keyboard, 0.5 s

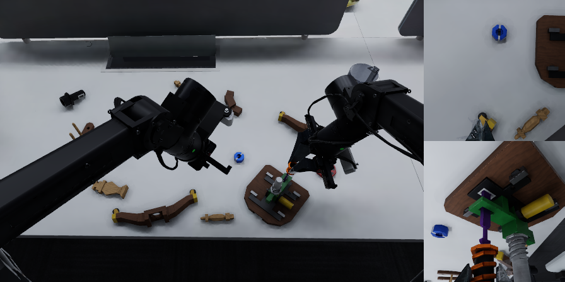R 167 600 317, -49 87 -4, 6 -2 -100, 20. L -33 549 320, 26 91 33, 78 1 -63, 0. Camera 707, -2 84 54, 100 3 0

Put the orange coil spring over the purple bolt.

R> a2 f2 s2 x20
